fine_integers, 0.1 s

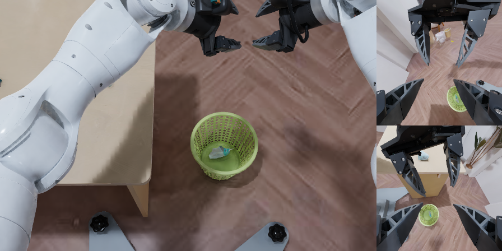R 624 -138 164, 24 61 -76, 97 -14 20, 69. L 624 -82 157, 31 -71 -64, -94 -11 -33, 69. Camera 82 -4 818, 42 2 -91, 4 -100 0
62397,-13828,16353,-19728,-18370,-9082,6916,62376,-8166,15686,18088,-18660,11438,6875

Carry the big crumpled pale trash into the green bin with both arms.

62118,-14694,20744,-19713,-18409,-9152,6979,61876,-7292,19866,18005,-18695,11510,6994
